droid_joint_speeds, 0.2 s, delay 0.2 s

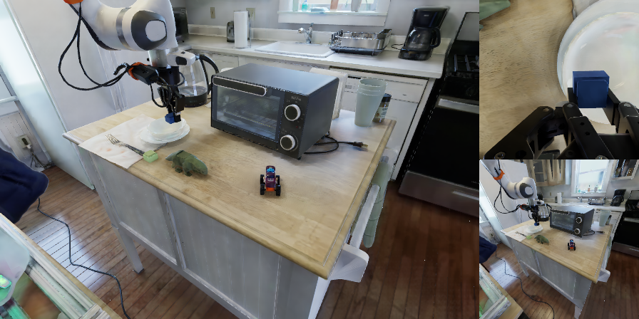R joints -1 20 7 -122 -4 141 25, 573 54 89, 0 0 -100, 28 96 0, 32. Camera 30 -548 431, 70 45 -55, 53 -85 -2

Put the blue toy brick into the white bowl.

[0.07, 0.12, -0.02, 0.04, -0.01, 0.08, 0.15, 1.00]
